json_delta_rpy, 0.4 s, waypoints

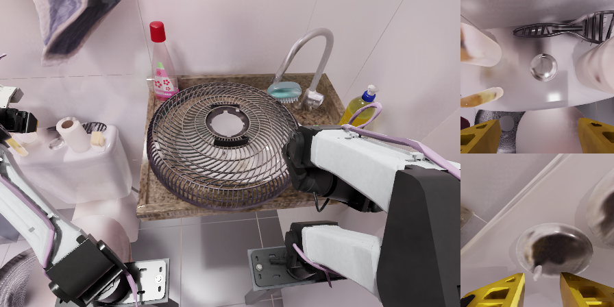R 85 -350 137, -15 -95 -28, -68 -11 73, 26. L 453 533 -3, 44 1 -90, -7 -100 -4, 58. Camera -87 0 553, 58 -11 -81, -11 -99 6

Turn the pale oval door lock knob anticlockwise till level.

{"right": {"position": {"x": 6.4, "y": -2.5, "z": 0.1}, "rotation": {"roll": -0.8, "pitch": -1.7, "yaw": 0.3}, "grip": 0.22}, "left": {"position": {"x": 0.0, "y": -0.1, "z": 0.0}}}
